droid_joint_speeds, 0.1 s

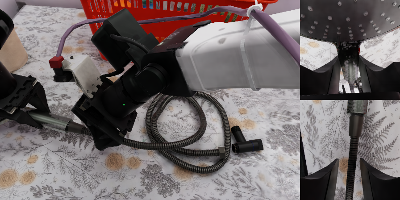R joints 57 114 80 -21 -27 -13, 203 124 63, -9 67 -74, 97 -12 -22, 37. L joints 2 84 50 -53 3 -75, 237 272 54, 6 -5 -100, 97 -22 7, 31. Camera -7 18 455, 62 4 -78, 9 -100 2

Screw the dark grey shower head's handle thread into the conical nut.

[-0.37, -0.69, -0.65, -0.06, -0.26, -0.37, 0.57, 0.06, 0.28, -0.05, 0.17, 0.10, 0.09, 1.00]
